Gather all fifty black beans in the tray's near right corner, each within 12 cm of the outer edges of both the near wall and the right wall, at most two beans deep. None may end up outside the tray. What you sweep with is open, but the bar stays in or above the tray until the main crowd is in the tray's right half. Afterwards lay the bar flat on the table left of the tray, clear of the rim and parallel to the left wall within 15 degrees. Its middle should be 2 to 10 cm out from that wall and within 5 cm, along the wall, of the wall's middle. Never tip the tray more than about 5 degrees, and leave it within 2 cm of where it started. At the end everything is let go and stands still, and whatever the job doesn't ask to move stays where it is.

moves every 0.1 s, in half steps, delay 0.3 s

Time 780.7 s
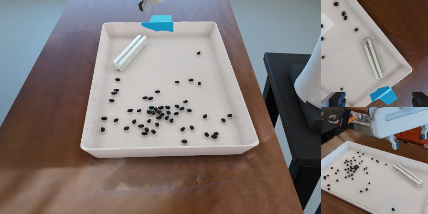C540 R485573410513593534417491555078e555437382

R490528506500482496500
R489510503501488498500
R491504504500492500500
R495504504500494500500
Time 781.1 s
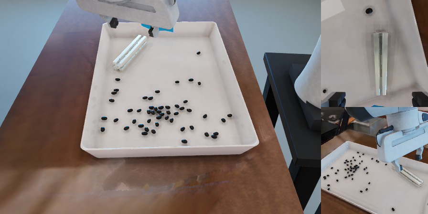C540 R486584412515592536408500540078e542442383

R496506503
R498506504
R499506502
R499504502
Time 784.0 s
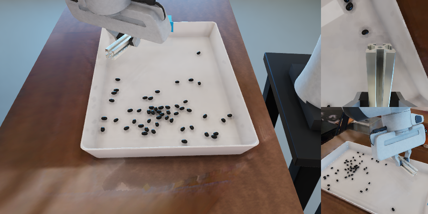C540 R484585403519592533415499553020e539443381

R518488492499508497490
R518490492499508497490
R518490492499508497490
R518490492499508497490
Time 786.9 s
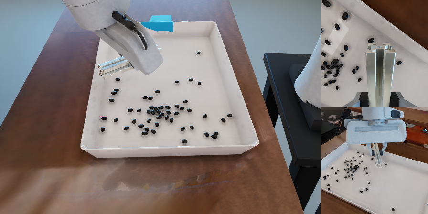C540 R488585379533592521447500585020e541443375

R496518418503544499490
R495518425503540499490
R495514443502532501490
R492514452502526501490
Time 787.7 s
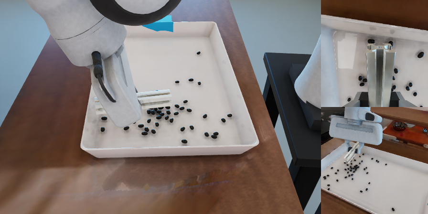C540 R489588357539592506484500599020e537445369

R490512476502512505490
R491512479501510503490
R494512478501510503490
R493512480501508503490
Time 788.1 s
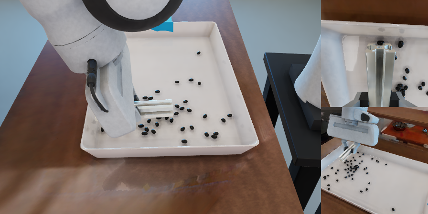C540 R490589353539592503491500600020e536445369

R494510485501506503490
R497510489501504503490
R495508493
R494508494
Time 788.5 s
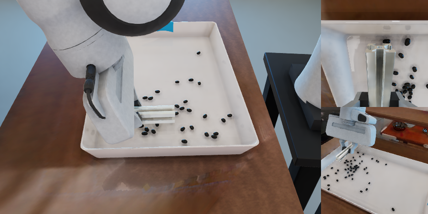C540 R490589351540592502495500600020e536446368

R493506496
R493506496
R493506496
R493506496
R495506497
R496504500
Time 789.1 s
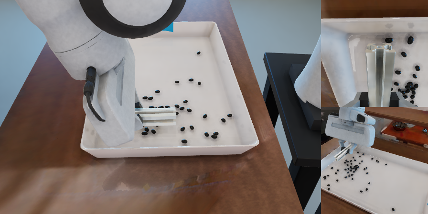C540 R491590350540592502496500600020e536446368

R496502503
R495500504
R496500503
hold
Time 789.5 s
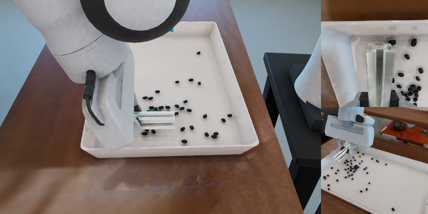C540 R490590350539592502496500600020e535446367

hold
hold
hold
R501516489499506497490
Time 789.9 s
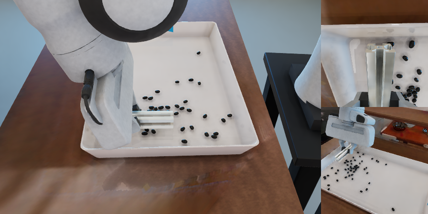C540 R490591350538592502496500600020e535447367

R500532479499512497490
R500534479499510497490
R500532484500508500490
R499526488
R499518493
R500510496
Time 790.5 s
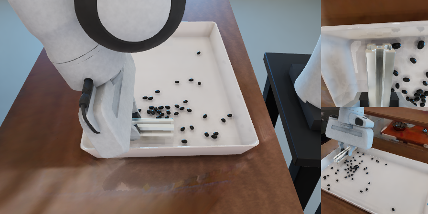C540 R490594348539592500501500600020e533448366

R500504496
R500500496500500500514
R500498496500500500507
R500498496500500500507
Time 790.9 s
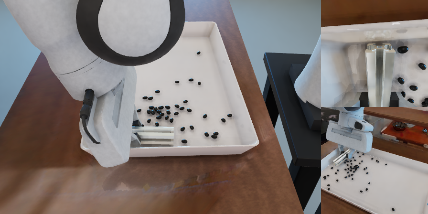C540 R490597348539592500502500600020e530450366

R500500496
R502500496500500500473
R502500496500500500476
R503500499500500500481
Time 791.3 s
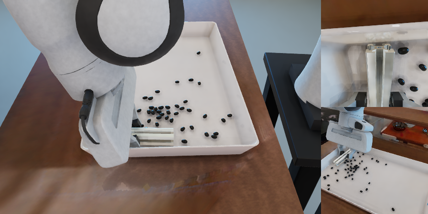C540 R490597348539592500502500600024e530450366

R502500501500500500481
R501500503500500500481
hold
hold
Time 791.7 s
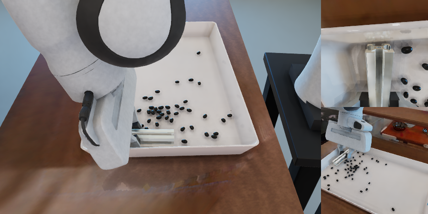C540 R490597347539592500502500600020e530450365

R500500504500496500490
R500502504500492500490
R501500512499476497490
R502498517498460495490
R505494546497474496490
R508488570497496501490
R508488570497506501490
R510488562500520500490
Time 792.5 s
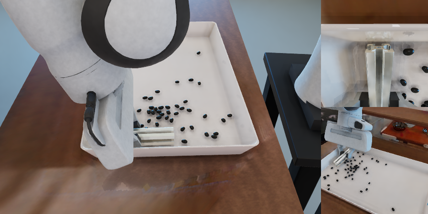C540 R490597348539592503491500600020e530450366

R508488543504532502490
R508488532503542504490
R508490527503550504490
R505490528501554503490
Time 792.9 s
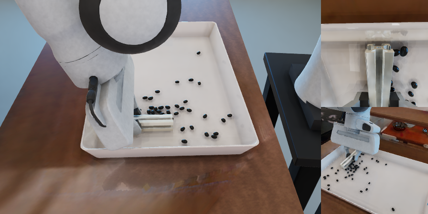C540 R490597357540592500500500600020e530450370

R504490530501556503490
R501490532501556503490
R498490533501558503490
R496488537501556503490
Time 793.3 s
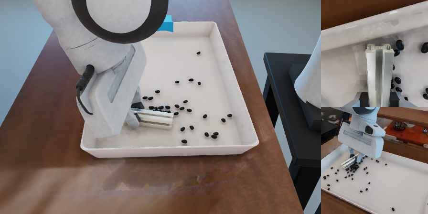C540 R490597360538592490526500597020e531449372

R493488542501556503490
R489490549502554501490
R486490556502552501490
R479496568500552500490
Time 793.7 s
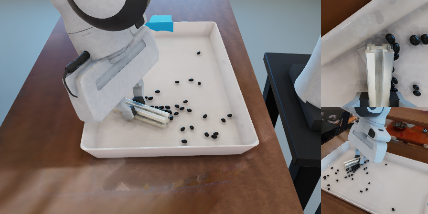C540 R489597365534592480552500585020e531449375

R473502579500552500490
R476502562500540500490
R476502540500540500490
R476502514500544500490
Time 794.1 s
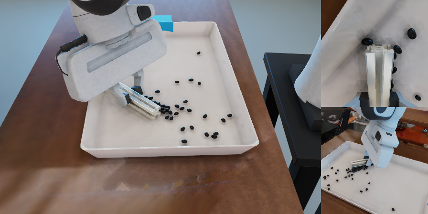C540 R486596374528592472573499569020e531449379

R510492499498536504490
R542482493499526506490
R571482504499506506490
R589482516500490504490
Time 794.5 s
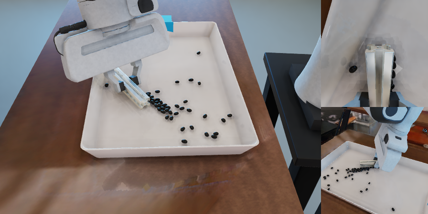C540 R484597380521592467586499552020e531449382

R593486534500472504490
R591488549498460504490
R568488546498462504490
R567486552497458501490
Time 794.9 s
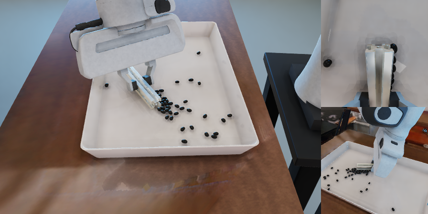C540 R494597381520592466586500551020e534447383

R568484555496452500490
R571484566496448500490
R574484574494446499490
R560484562494456499490
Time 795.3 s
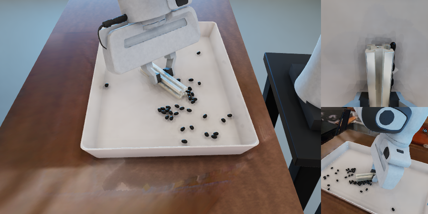C540 R503597389526592471575500566020e537445385

R554486568494462499490
R550486572496466500490
R550486579496466500490
R535492587496470498490
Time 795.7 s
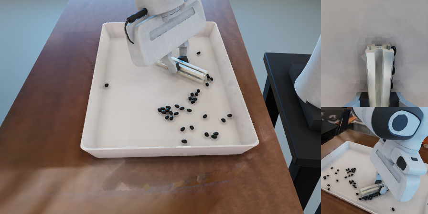C540 R511597399532592477559500581020e539445388

R519496592497474496490
R501502594496474495490
R501474557497484496490
R503446520499492497490
